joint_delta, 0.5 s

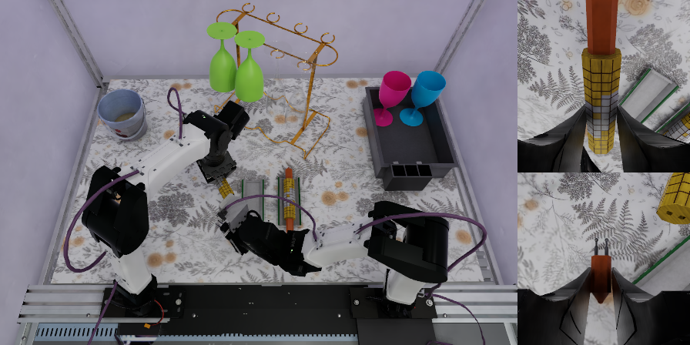R joints 75 98 41 30 20 10, 168 98 69, 56 71 -43, 79 -62 1, 20. L joints -34 102 85 -64 -17 -63, 302 129 108, 29 17 -94, 51 -86 0, 30. Camera -173 11 945, 50 1 -86, 1 -100 -1

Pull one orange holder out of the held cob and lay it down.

R508590497587516512480 L521447441600582790485
